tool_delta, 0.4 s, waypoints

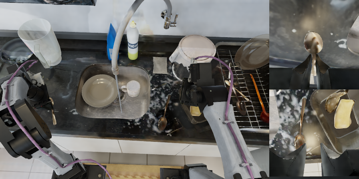R 217 673 318, 4 85 52, 99 4 -14, 27. L -391 779 328, 6 98 20, 93 -13 34, 8. Camera 849, 1 88 48, 100 -1 0

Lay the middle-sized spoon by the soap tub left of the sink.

R468470555496505510499 L578395504513491536492
